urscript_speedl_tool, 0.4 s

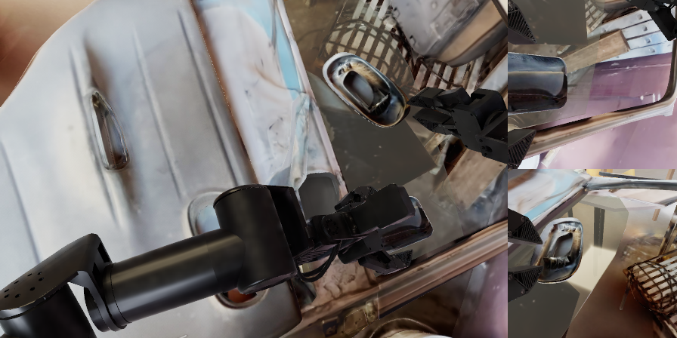R 296 707 386, -37 73 57, 49 68 -55, 26. L 251 772 186, 71 66 24, 33 -1 -94, 96. Camera 889, 0 94 35, 100 0 0

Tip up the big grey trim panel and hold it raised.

speedl(in_tool([0.000, 0.000, 0.000, 0.00, 0.00, 0.00]), a=5) # right
rq_move(192) # right
speedl(in_tool([0.062, -0.009, -0.111, -0.25, -0.24, 0.55]), a=5) # left
rq_move(18) # left
